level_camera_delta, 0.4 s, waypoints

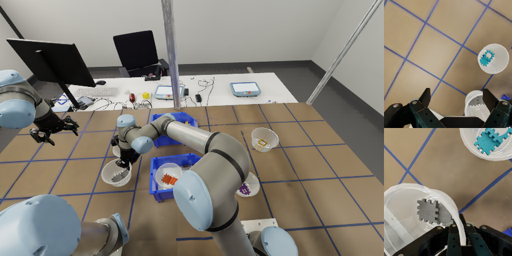R -346 773 416, -19 96 -22, 64 29 71, 7. L -568 552 438, -2 100 4, 82 0 58, 90. Camera 901, 0 74 68, 100 0 0

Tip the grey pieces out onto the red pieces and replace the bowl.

R500460501500500500499 L500500500
